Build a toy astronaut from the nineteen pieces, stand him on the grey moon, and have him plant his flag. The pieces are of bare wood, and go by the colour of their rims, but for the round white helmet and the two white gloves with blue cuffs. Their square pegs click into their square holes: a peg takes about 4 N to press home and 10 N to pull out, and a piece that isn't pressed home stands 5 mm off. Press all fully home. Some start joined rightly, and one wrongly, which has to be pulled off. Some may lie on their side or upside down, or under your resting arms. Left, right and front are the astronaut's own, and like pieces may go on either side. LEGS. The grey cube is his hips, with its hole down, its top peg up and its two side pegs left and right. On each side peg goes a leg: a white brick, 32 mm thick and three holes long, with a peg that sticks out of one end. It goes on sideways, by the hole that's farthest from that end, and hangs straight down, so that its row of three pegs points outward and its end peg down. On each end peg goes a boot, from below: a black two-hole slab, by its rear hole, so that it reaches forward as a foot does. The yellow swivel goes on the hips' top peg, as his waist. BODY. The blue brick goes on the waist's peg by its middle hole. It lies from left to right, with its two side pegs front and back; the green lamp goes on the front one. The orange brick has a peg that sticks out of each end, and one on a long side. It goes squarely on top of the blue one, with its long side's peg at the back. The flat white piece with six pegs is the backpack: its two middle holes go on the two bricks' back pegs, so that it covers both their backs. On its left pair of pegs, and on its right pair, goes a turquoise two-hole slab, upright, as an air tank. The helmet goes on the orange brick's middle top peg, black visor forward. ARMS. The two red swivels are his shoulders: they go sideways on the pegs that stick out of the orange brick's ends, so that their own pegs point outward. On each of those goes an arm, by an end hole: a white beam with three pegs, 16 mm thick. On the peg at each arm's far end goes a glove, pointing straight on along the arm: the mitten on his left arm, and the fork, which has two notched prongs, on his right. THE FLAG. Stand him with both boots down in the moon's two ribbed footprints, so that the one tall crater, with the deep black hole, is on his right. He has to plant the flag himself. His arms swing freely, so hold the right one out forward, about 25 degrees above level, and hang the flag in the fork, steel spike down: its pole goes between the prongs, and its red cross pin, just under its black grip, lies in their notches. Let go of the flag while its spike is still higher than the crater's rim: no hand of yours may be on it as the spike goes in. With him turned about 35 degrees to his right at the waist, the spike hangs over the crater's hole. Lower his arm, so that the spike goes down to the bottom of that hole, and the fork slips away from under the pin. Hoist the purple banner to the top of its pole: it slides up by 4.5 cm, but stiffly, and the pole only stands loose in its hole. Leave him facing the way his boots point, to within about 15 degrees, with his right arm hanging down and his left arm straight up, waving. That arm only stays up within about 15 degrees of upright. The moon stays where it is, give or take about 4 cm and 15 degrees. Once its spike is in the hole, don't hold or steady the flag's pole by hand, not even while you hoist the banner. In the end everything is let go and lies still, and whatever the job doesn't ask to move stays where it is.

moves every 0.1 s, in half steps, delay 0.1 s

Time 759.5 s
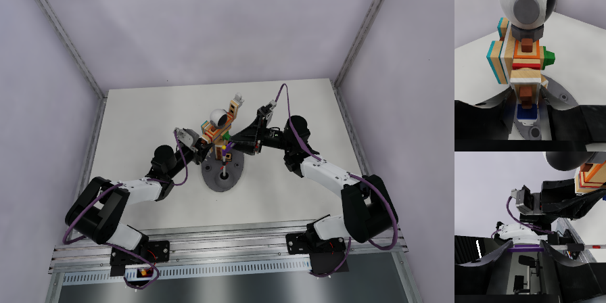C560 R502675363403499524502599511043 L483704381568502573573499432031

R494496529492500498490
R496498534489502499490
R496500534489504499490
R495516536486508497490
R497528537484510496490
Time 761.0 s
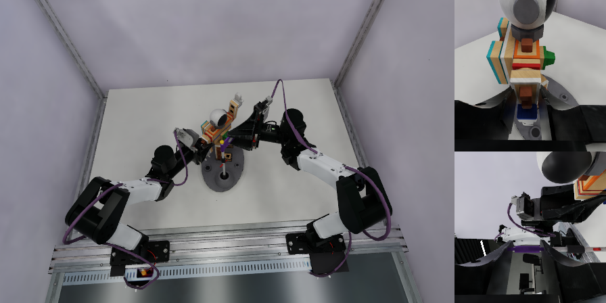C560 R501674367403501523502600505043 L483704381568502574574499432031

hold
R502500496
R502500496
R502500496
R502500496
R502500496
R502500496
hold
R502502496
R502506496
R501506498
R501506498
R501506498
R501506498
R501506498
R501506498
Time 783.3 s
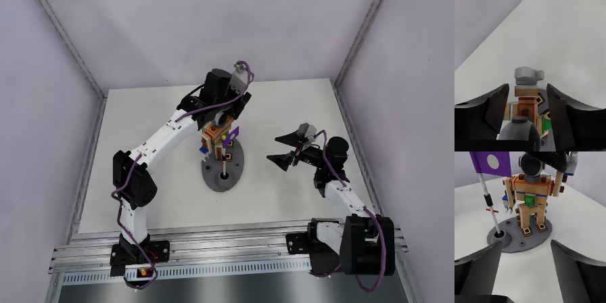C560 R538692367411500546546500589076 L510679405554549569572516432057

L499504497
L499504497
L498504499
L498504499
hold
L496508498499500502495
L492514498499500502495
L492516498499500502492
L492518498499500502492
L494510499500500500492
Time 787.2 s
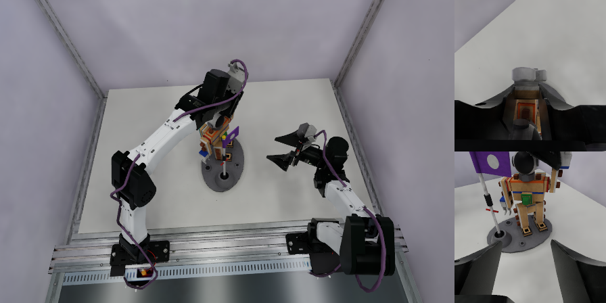C560 R538692367411500546546500589076 L505681405546554571579511440031

L477540535486452493500
L472540533488450492500
L467538528488450492500
L466538527491450491500
L470536527493454492500
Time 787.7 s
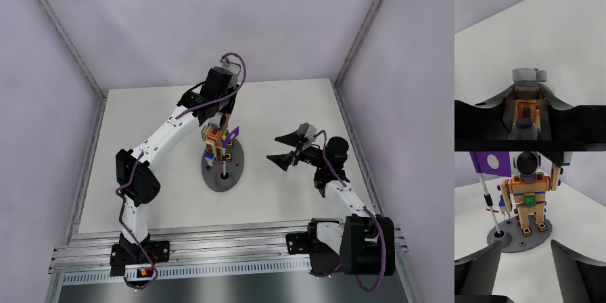C560 R538692367411500546546500589076 L501681408530555578593502462031

L472536528495458493500
L480534526495468497500
L486522527499476497500
L493510526502482496500
L494510524504486497500
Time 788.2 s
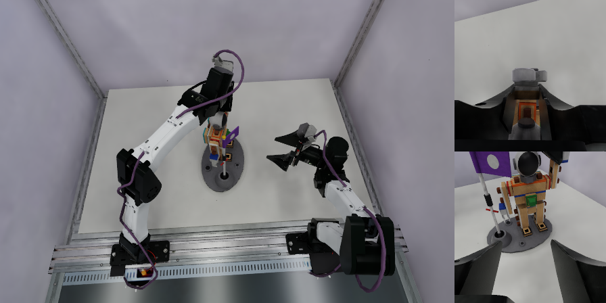C560 R538692367411500546546500589076 L498681409520556580597498477031

L497510523504488497500
L498512526504488497500
L498512526504488497500
L499512524504490497500
L499512524504490497500
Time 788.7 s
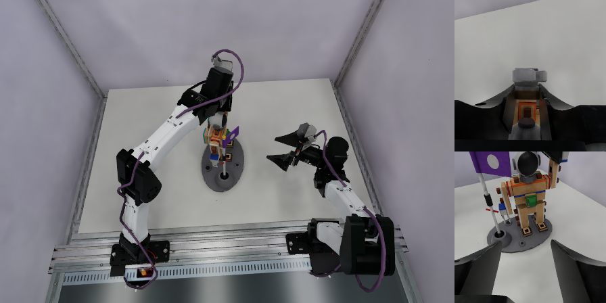C560 R538692367411500546546500589076 L497681409519556581598497479031

L499510524504492497500
L502510522504494497500
L503508515
L505504507
L504502505
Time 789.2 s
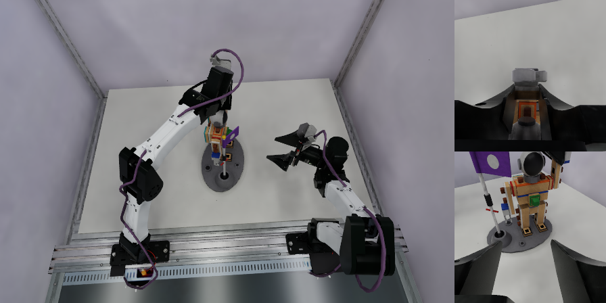C560 R538692367411500546546500589076 L497682412516555582598496483031

L503502504
L504502502
hold
hold
hold
L502502501502500501529
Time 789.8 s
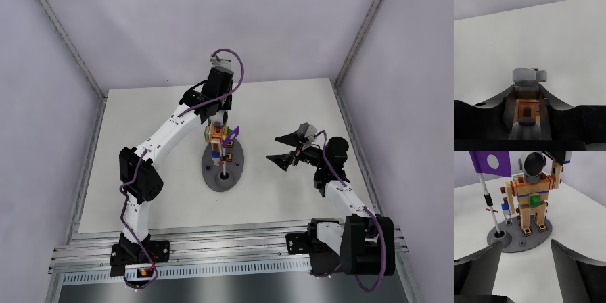C560 R538692367411500546546500589076 L497682412516555582598496483031

L502502501502500501529
L500508496498500504522
L492524485489502508500
L490528481488502510500
L489530483488502510500
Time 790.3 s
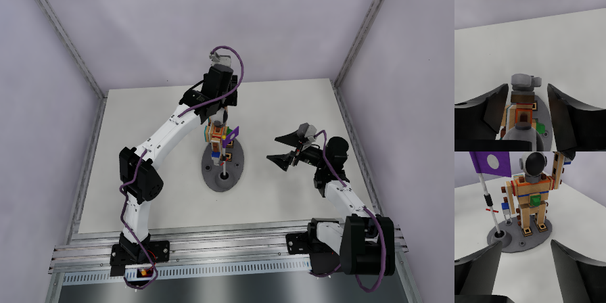C560 R538692367411500546546500589076 L498678415518549585598493483059

L491528482488502510500
L492522485489502508500
L494512490493502505500
L497504494
hold
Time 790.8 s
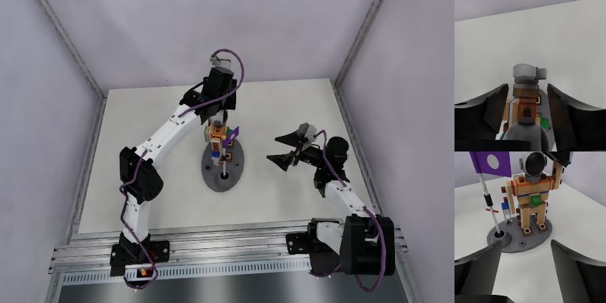C560 R538692367411500546546500589076 L497682413516554583599497484059

L504496500
L504494502
L504494502
L504494502
L506494501
L504494502
L504494502
L503494504
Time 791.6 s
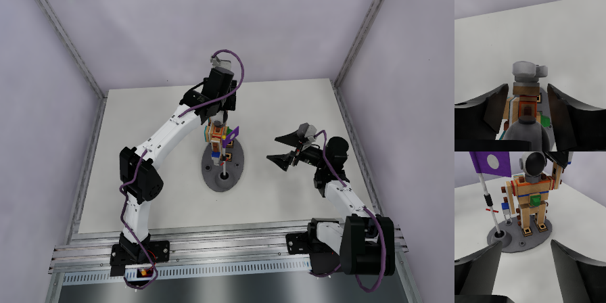C560 R538692367411500546546500589076 L497683412516555582599497483059

L503494504
L497484492500498500500
L492474480498498504500
L487460469
L483452460495498504500
L484434449
L484410440499498502500
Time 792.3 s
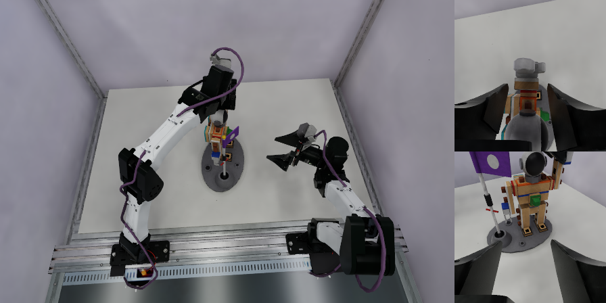C560 R538692367411500546546500589076 L496679410516556581598497482059

L479394440506506497500
L471398438506512497500
L444430435503524499500
L428450431499534502500
L426474439498536504500
